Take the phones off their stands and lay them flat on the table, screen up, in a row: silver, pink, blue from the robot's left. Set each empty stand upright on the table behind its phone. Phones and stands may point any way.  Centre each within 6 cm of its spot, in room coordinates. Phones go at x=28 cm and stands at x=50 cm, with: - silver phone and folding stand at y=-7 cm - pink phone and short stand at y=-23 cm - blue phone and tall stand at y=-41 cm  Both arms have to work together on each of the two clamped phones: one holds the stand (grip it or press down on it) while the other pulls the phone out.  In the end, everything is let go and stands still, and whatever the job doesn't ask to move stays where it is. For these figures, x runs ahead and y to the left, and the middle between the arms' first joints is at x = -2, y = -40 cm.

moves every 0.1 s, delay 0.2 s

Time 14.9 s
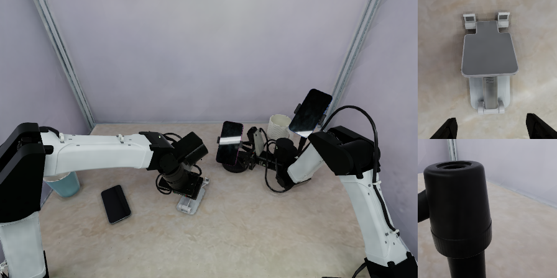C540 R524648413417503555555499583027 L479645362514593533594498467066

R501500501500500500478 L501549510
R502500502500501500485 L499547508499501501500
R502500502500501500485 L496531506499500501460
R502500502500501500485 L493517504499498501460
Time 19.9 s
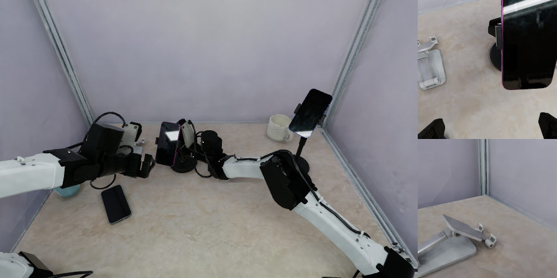C540 R459642417414496550551497586011 L443628377526562574595496470091

R498527496495498494490 L493488510509491495500
R498526496495498494490 L491493507506493496500
R498526497495499495490 L490498505504494497500
R499524497496499495490 L491500503503495498500
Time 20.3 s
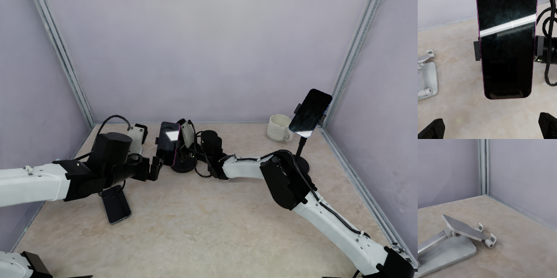C540 R459642417414497550550497586011 L448625377526551582596496472091

R499524497496499495490 L491501502502495498500
R500524497496499495490 L491502502502495498500
R499524497496499495490 L491502502501495498500
R499524497496499495490 L491502502501495499500
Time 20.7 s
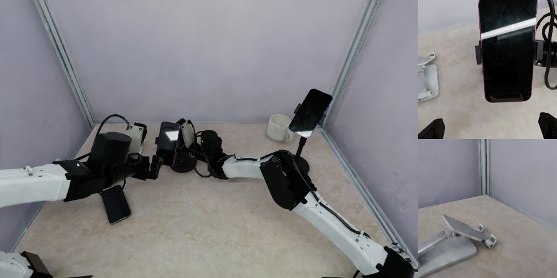C540 R459642417414497550550497586011 L448625377526550582596495472091

R500524497496499495490 L491502501501496499500
R500524497496499495490 L491502501501496499500
R500524496496499495490 L491502502501496499500
R500524496496499495490 L492502501501496499500
R500524497496499495490 L492502501501496499500
R500524497496499495490 L492502501501496499500
R500524496496499495490 L491502501501496499500
R500524497496499495490 L491502501501496499500
R500524496496499495490 L493502501501496499500
R500524496496499495490 L494501501501497499500
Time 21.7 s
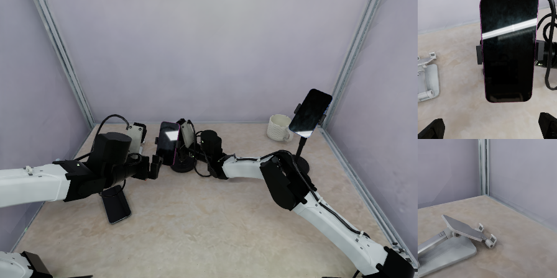C540 R459642417414497550550497586011 L447625377526550582596495473091

R500524496496499495490 L494501501501497499500
R500524496496499495490 L494501501501497499500
R500524497496499495490 L494501501501497499500
R500524496496499495490 L494501501501497499500
R500524496496499495490 L494501501501497499500
R500513498496499495490 L494501501501497499500
R500503500496499495490 L495500501501497499500
R500503500496499495524 L496499501
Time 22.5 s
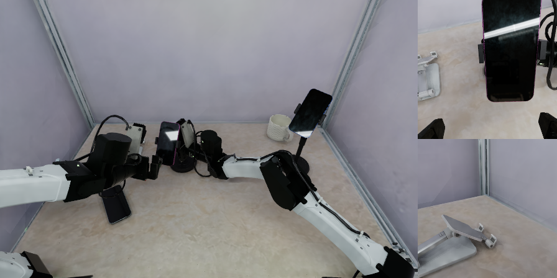C540 R459642417414497550550497586011 L447625377525550583596495474091

R500504500496499495524 L497497502
R501503500496500496522 L498497501
R501496500 L498498501
R501495500 L498498501
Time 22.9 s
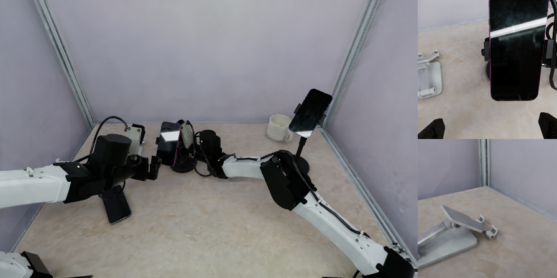C540 R459644417413502550550498587033 L446626377524550583597495476091

R501495500 L498498501
R501495500 L498498501
R508499496 L498498501
R514503492499502499500 L498499500
R521507489499503499500 L499499500
R525509488499504500500
R525501489502504502500
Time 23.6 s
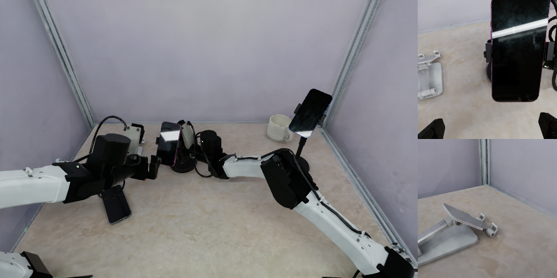C540 R461647415414505550550499587034 L446625377523549584597495476091

R523479493505505505500
R517472497505504506466
R511470500505503507466
R505469500505501507480
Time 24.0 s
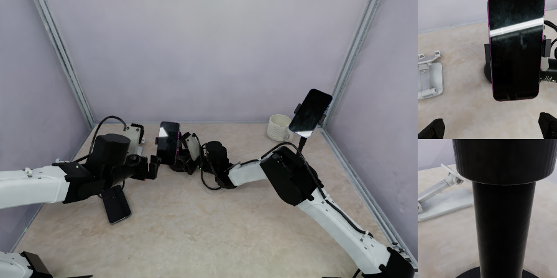C540 R467656411415511552552499585027 L446625377523549584597495476091

R503469500505501507485
R503470500504501506485
R503470500504501506485
R502447500508501510490
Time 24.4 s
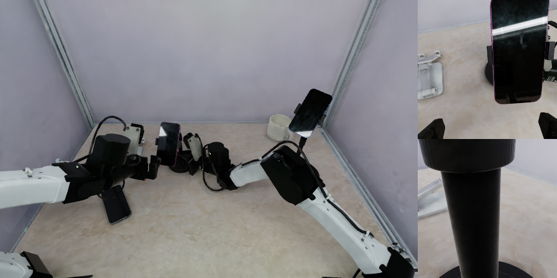C540 R468656412416510553553499585016 L446625377523549584597495476091

R502424501511501513490
R502398501515500517490
R502373500519500521490
R501356501522500524490
R500340501525500526490
R493338504526499527490
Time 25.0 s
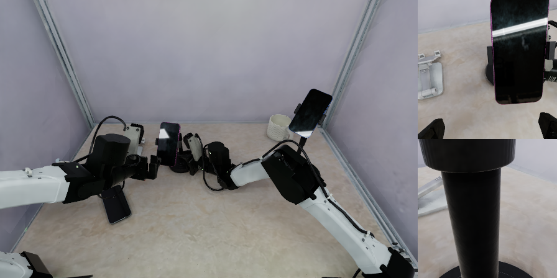C540 R468656411416512553553499585016 L446625377523549584597495476091

R487336506526498528490
R480337509527497529490
R476342510528496530490
R478363506527495529490
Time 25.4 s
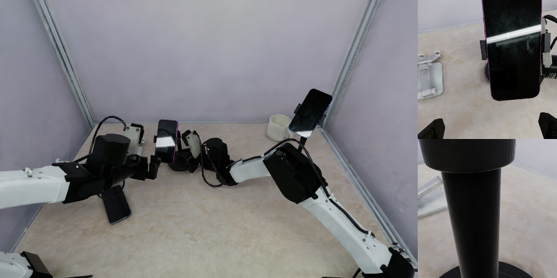C540 R467653413416515553553499585016 L446625377523549584597495476091

R481392501524495525490
R488428495518495520490
R491448494515496516490
R493456493512497514490
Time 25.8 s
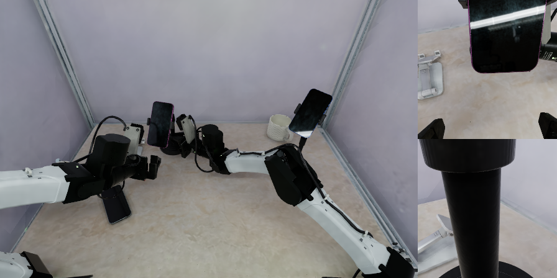C540 R460641418415503552552497585016 L446625377523549584597495476091

R493452496512498514490
R492441498513498515490
R492450499510498513490
R493461498508498511490
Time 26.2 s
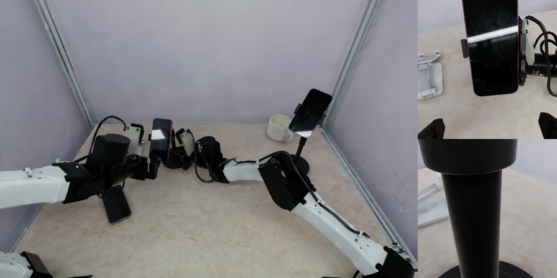C540 R461656417415512551551499586016 L446625377523549584597495476091

R493473498505498509490
R494470497505498509490
R494468497505498509490
R494469497505498508490
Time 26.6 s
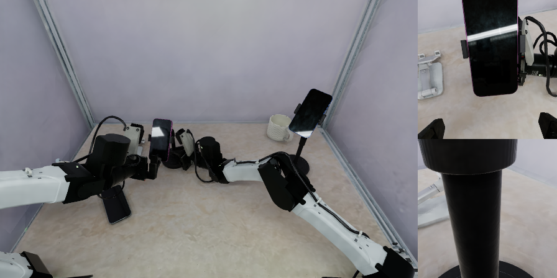C540 R461656417415512551551498586016 L446625377523549584597495476091

R494469497505498508490
R494469497505498508490
R494468497505498508490
R494469497505498508490
R494469497505498508490
R494469497505498508490
R494469497505498508490
R494469497505498508490
R494469497505498508490
R494470497504498508490
R495470498504498508490
R495471498505499508490
R495471498505499507490
R495471498505499507490
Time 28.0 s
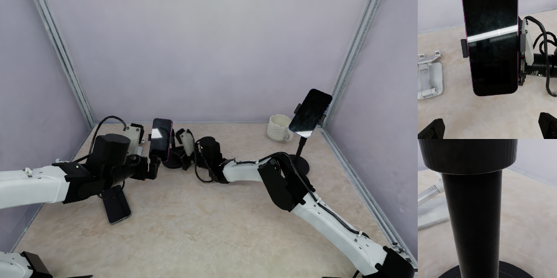C540 R460656417415511551551499586016 L446625377523549584597495476091

R495471498505499507490
R495471498505499507490
R496471499505499507490
R495471499505499507490
R496472499505499507490
R497472500506499506490
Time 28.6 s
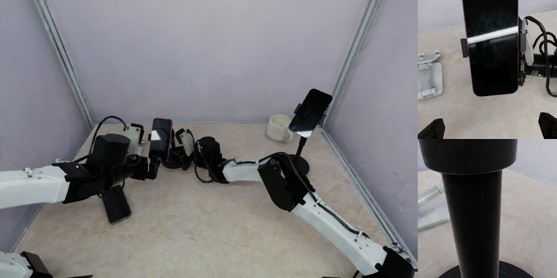C540 R460656417414511550551500586016 L446625377523549584597495476091

R497472501506499506490
R498473502506500506490
R498473502506500506490
R499473502506500506490
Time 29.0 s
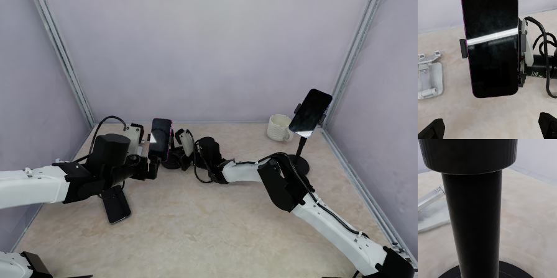C540 R460656416414511550550501587016 L446625377523549584597495476091

R499486501503500503490 L506501514502498500500
R500500500500500500490 L512503527504495500500
L514508537504495501500
L513508539504495501500
L509502534504496500500
L504495525505497499500
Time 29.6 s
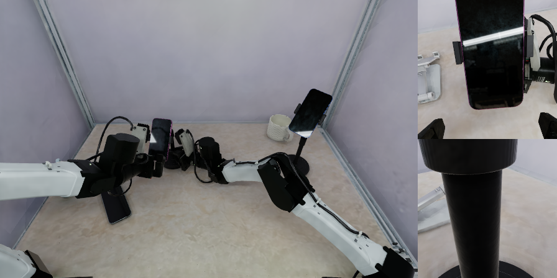C540 R460656416414511550550501587016 L448630383520550584598497479091

L503495522504498499500
L503498519503500499500
L504501519
L505502517
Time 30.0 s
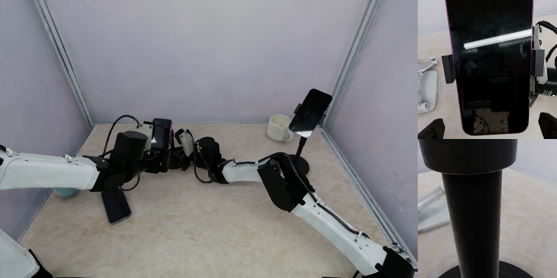C540 R460656416414511550550501587016 L450631389518548586598496481091

L506501515501502501500
L506499512502503501500
L505500508500503500500
L504503503499503500500
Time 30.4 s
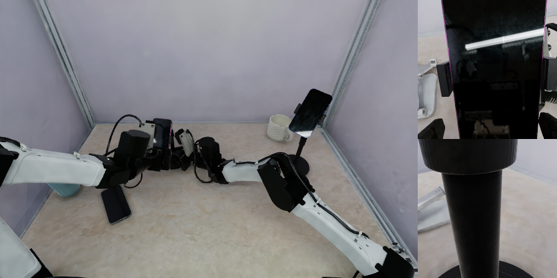C540 R460656416414511550550501587016 L451633393517548586598497482091

L504505500497503500500
L504505500497503500500
L504504500497503500500
L503504500498502500500
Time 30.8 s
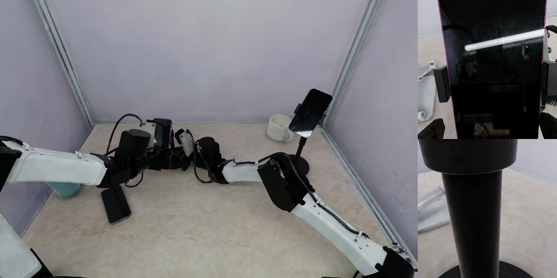C540 R460656416414511550550501587016 L451633393518547586598497482091

L503504500498502501500
L502504500498502501500
L502504501498502501500
L502504501498502501500
L502504500498502501500
L503504500498502501500
L502504500498502500500
L502504501498502500500
L502504500498502501500
L503504500498502501500
L503504500498502501500
L502504500498502501500
L502504500498502500500
L502504500498502501500
L503504500498502501500
L502504500498502501500
L502504500498502501500
L502504500498502501500
L503504500498502501500
L502504500498502501500
L502504500498502501500
L502504500498502501500
L502504501498502501460
R500500500 L502504501498502501460
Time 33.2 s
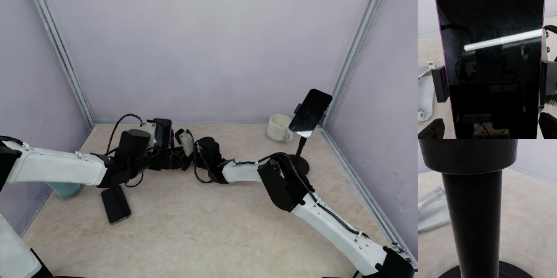C540 R460656416414511550550501587016 L451633393518548586598497481091

L502504501498502501460
L501503501498501501460
L499511494499501501460
L498519486499501501460
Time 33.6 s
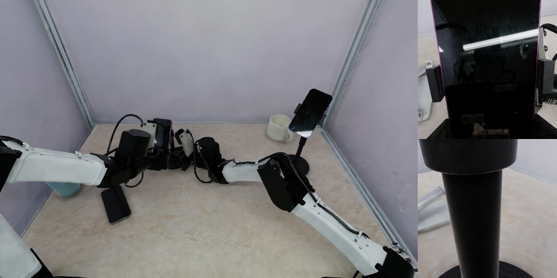C540 R459656416414511550550501587016 L452633393519548586598496480071

L496527478
L494535471
L492540465497500502490
R502499503498501502490 L492545459494500503490
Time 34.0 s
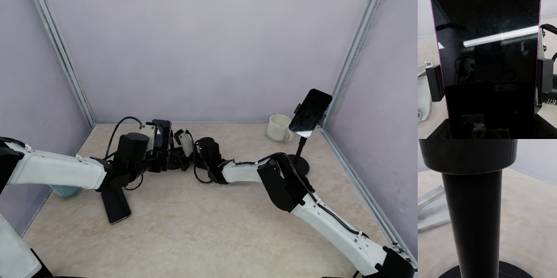C540 R459656415414511549549498587016 L451634391520543588598495481071

R505499507498502502490 L491548453489501505490
R507499509498503501490 L491546451486501506490
R508499511498504501490 L488540447481501508490
R508499511498505501490 L487535444477501508490
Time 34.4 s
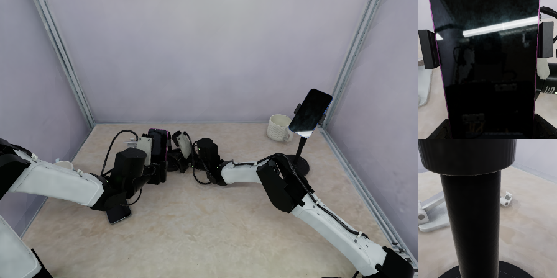C540 R457656412411511545545499589016 L450641383520542588598493481071

R509500512498506501490 L487530443472500509490
R510500515498506500490 L487529442467499509490
R515500520499508500490 L493530448461496510490
R518500525499509500490 L499532454455493509490
